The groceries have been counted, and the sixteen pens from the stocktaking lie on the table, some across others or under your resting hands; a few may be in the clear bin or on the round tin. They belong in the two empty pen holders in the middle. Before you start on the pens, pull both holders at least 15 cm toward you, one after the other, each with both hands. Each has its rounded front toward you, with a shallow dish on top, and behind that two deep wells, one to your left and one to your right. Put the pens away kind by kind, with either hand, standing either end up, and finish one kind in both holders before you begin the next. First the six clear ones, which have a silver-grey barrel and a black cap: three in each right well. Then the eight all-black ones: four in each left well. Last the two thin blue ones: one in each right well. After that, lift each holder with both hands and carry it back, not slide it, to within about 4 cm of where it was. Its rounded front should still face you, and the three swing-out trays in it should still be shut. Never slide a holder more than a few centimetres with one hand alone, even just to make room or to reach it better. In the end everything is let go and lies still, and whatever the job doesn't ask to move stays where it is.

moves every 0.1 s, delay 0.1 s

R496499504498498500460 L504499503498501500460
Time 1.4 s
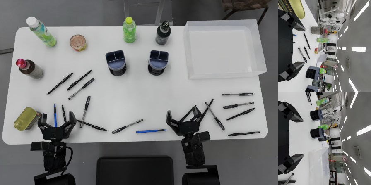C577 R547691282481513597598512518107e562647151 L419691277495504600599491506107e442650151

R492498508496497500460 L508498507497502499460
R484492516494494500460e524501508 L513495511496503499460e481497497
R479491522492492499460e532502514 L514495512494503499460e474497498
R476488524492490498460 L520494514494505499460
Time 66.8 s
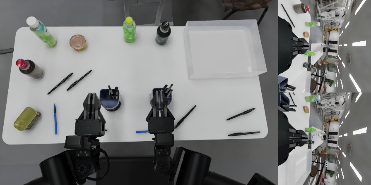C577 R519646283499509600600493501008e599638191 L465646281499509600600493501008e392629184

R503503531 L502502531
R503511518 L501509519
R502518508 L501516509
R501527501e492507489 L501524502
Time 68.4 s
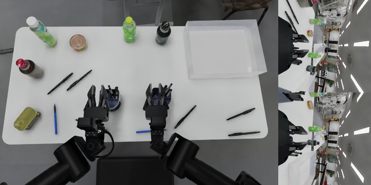C577 R518669296500508600600493501029e588644192 L464669293499508600600493501028e404639185

R504486482497501502500 L496484481498499499500
R508491486493503504500 L490492476495497496500
R510496491490504505500 L484501474491494493500
R513498494490505506500e504500489 L482512475489493492500
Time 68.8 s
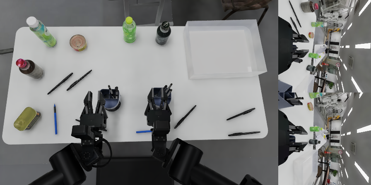C577 R520665290502516599600497498029e592642189 L462665285496514599599489506029e399636182

R513498495490505506500e503500489 L483517477489493492500
R514500494489505506500 L483523478488493492500e496499480
R514498495490505507500 L485523480488493492500e498500481
R515500495490505506500 L486523481488492492500
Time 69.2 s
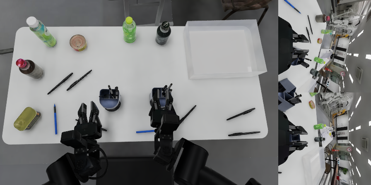C577 R525665288507532594600505492029e594642186 L455673276488530595596479519029e396635175

R514501495490505506500 L487520483489492491500
R514501495490505506500 L489517486489493491500
R515502495489506506500 L490515488488493492500
R515502495489506506500 L491512490489492492500
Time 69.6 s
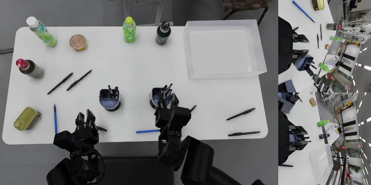C577 R531666286510548587598511483029e596641185 L450682269483548586589471534029e396635171

R514501496490505506500 L492510491489492492500
R514502496490505506500e497502494 L494509492489493492500
R515503496490505506500e496503493 L495507493489493491500
R513504495489506507500 L495506494489492492500
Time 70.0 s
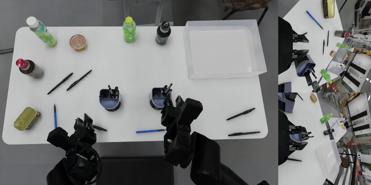C577 R536667284511563577595516474029e596641185 L448687265481564574581467549029e396634170

R514504496489506507500 L495505495489492492500
R513503497490506507500 L496504497490493491500
R513504497490506506500 L496502498490493491500
R512506496490505506500 L497502498490492492500
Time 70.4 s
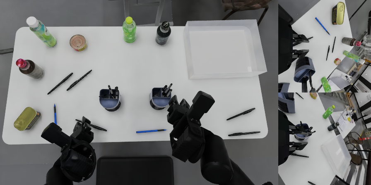C577 R541669281510576565591520463029e596641184 L446690262483578560570467563029e395634170

R512506497490505506500 L497501500490492492500e504504502
R512508498490506506500 L499500500490493491500
R511509499490506506500 L498499500490492492500
R511510498489506506500 L499500500489492492500
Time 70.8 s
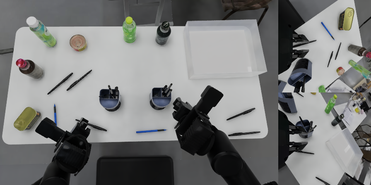C577 R544673279506586551586521454029e596641186 L445692260487589545558470576029e396635172

R512509498489506506500 L499500502490492491500
R512509498490506506500 L497500502490492492500
R512510498490506506500 L498500501489492492500
R518517495489506506500 L498499502491493492500e497497513
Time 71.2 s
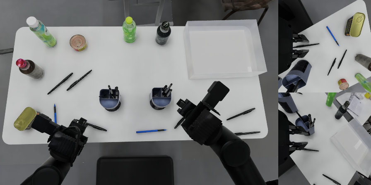C577 R548677278501593536580521444029e596640188 L444693258494596528546478586029e397636174

R524523493488505506500 L498499503493494493500e494494513
R523523492490505505500e521485501 L497499502494495496500
R522520493492504503500e523483502 L498499502496497497500
R518516494494503502500 L499499502498498498500
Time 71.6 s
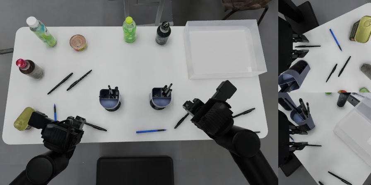C577 R555685275495598521574518436029e603636189 L444694258502599517537484592029e396635178

R514513496495503502500 L499499502e492491510
R512511496496502502500e514488503 L500499501499499499500e490489512
R510510497497502502500e516485504 L499497502
R510507498 L500497503500500499500
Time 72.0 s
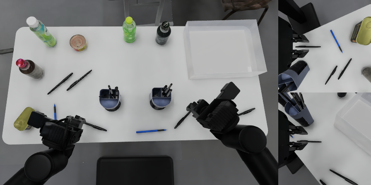C577 R560690273492599514572516432029e608632190 L444694258503599515534485593029e394633180

R507506498498501500500
R506506497497501501500 L500501499e491489510
R506506498e510489505 L500501499498499499500e490487512
R507506499498501501500e512486506 L498499501
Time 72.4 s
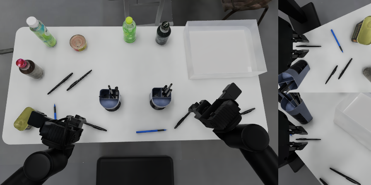C577 R562692272491599511571514431029e610629191 L444694258504599514534485593029e394632182

R507504499
R504502500
Le495493506
Le495494505
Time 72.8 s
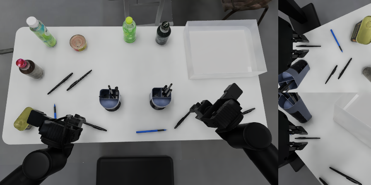C577 R563693272490599510570514430029e613626192 L444694258504599513534486593029e392630183

hold
hold
hold
hold
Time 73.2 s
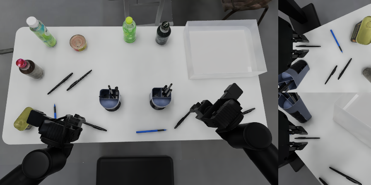C577 R564694272490599510570514430029e613626192 L444694258504599513534486593029e392629184

hold
hold
hold
R502505504 L496505502
R505510508 L493510505
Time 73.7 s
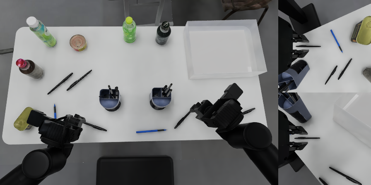C577 R564694272490599510570514430029e613626193 L444694258505599513534486593029e391629184

R508518514 L486519509
R509523518 L482524513
R508524515e495500515 L482524511e498496507
R505521512e495500513 L486522509e499497507
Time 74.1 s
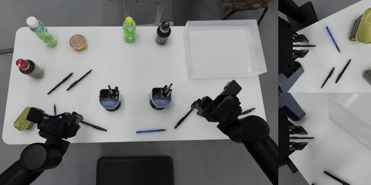C577 R567701277490599510570514430029e611627195 L439701261505599513534486593029e391629185

R503517506 L492518505
R500514503 L497515501
R498509500500500500481 L501510500500500500481
R498505500500500500481 L500507500500500500481
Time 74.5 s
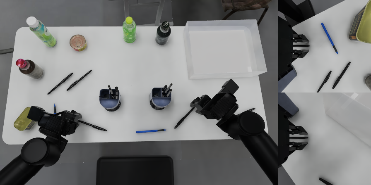C577 R569708280490599510570514430026e609627199 L436708264504599513533486593026e391628187

R498502500500500500483 L500503500500500500483
R498501500500500500493 L500502499500500500493
R498500500
R498500500
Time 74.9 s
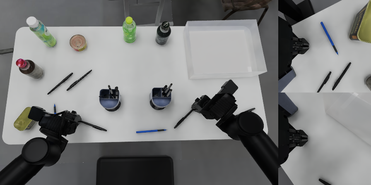C577 R569709280491599510570514430008e609628199 L436709264504599514533486593008e392629187

R498500500
R498500500
R498500500500500501492 L501501499499500500492
R499499500500500500492 L501500499499500500492
R500492500500500500493 L500493499500500500493
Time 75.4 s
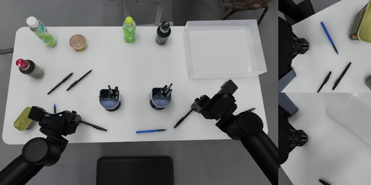C577 R569709280490599510570514430008e609628199 L436709264504599513533486593007e392629187

R500485500 L500487499
R498478501504499498493 L502480502502502502493
R494475501508498496493 L504476503504503504493
R487475498512495495493 L509475505509506507493
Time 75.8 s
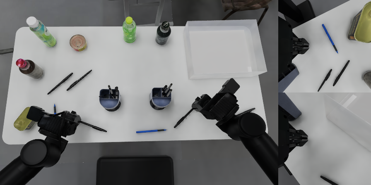C577 R567703280492599514571515431008e611627198 L437704264503599515535485593007e391628186

R484475497515494493493e510494487 L512476505512509509493
R481476497516494492493 L515478503512511510493e498496505
R480477496515493492493 L514478503512510511493e499497507
R480477496515493493493 L515477504512510510493
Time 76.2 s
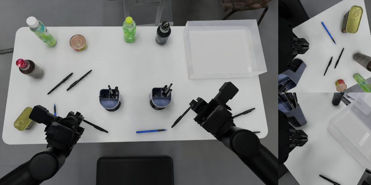C577 R561692281500593535577522441008e614625193 L441695266491595531549477584007e390627187

R481477496515494492493 L516477504512510510493
R480477496515494492493 L515478504512510510493
R479478496515493493493 L516479503512511510493
R479478496515493493493 L515478504512510510493
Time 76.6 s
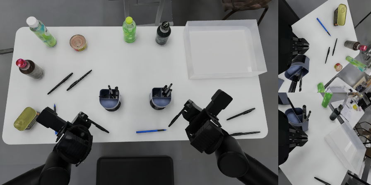C577 R555683281506583555584525452008e614626190 L445687268483587547562473573007e391627189

R479478496515494493493 L516478504512510510493
R479477496515494493493 L516478504512510510493
R479478496515494493493 L515478503512510510493
R479478496515494493493 L515477504512510510493
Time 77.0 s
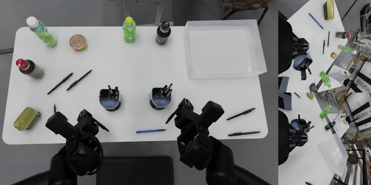C577 R546670280509564576591525468008e612629187 L452677270478571566578473556007e392628190

R479478497515493493493 L515478504512510510493
R480478497515493492493 L515477504512510510493
R480478497515494492493e491509494 L515478504512510511493e504505496
R479477498515494493493e490509494 L515477505512509511493e504506494
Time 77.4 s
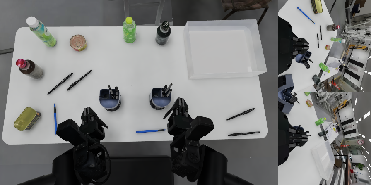C577 R538660280507543590596520483008e609631186 L458667272479555581590478538007e393629191

R480478497515494493493 L514479503512509509493
R480478498515494492493 L514478504512510509493
R480479498515494492493 L514478503512510511493
R485482499512495494493 L513476505513509511493e500501497
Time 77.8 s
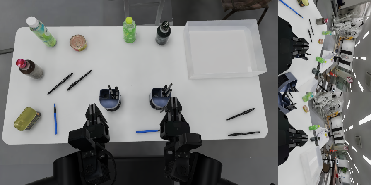C577 R530649279502520598599513495008e606634185 L464659273484537592597488522007e394630190

R490489500508496496493 L512479504511509509493e500503494
R494494501505498498493 L507487502507505505493
R498499501 L506489502506504505493
L507489502506505505493
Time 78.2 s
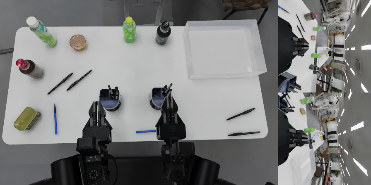C577 R526645278499509600600508501008e605635186 L468651275490522597599498510007e394630189

L506489502506504505493
L504490502505503504493e500502494
L504491502504503503493e501503492
L503493501503502502493
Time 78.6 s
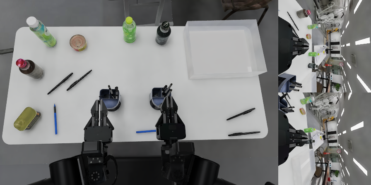C577 R526645278499509600600508501008e605635186 L471648275495514599600504504007e394630189

L503493501503502502493
L504492502504503503493
L503493502503503502493
L501496501
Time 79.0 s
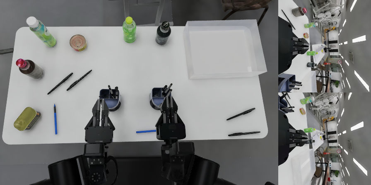C577 R526645278499509600600508501008e605635186 L472646276498510599600508501007e394630188

L500497501e501503496
L500498501e502503496
hold
L500498500
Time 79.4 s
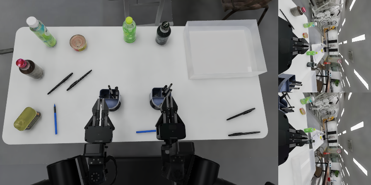C577 R526645278499509600600508501008e605635186 L472645276499509600600508500007e394631187

L499498500
hold
hold
hold
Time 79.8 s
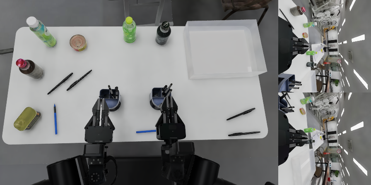C577 R526645278499509600600508501008e605635186 L472645276499509600600508500007e394631188

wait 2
R500501507 L500501507
R500501514 L500501514
R501501525 L500502525
R500502532 L500503532
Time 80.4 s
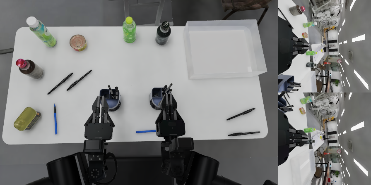C577 R526646282498509600600508501008e604635188 L472645279499510600600508500007e395631189

R501502533 L500503534
R501502531 L500502532e513508509
R501509520 L500508521e511509502
R501516509 L499516509
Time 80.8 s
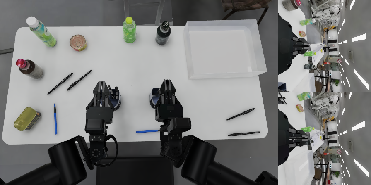C577 R526648294498509600600508501008e600637193 L472647292499509600600508500007e398633193

R500525502 L500526502
R499530499 L501529499
R500531499e487510490 L501531499
R501530501e487509491 L502530501
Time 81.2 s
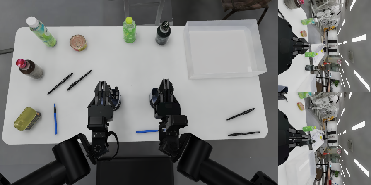C577 R526657296498508600600508501008e597639192 L471656293499508600600508500007e401636191

R503528502 L503527503
R503525502 L504525503
R501520500499500500508 L503521501500500500505
R499517498 L501519499
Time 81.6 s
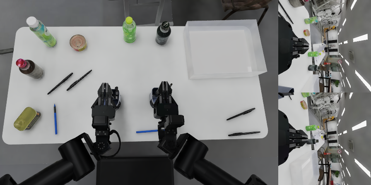C577 R526667297499508600600508501008e593642190 L472666294499508600600508500007e405639191

R499509498499500500522 L501512498500500500521
R499505499499500500522 L501506499499500501520
R500502496499500499515 L501501498499500500517
R500499493 L500500496499500500506
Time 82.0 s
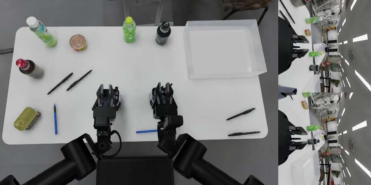C577 R526669297498508600600508501027e592642189 L472669294499508600600508501025e407640190

R501492486 L500492490
R503485481499499499500 L499485485
R511488481495494495500 L497488490496502502500
R519495483492490491500 L494495497493504504500
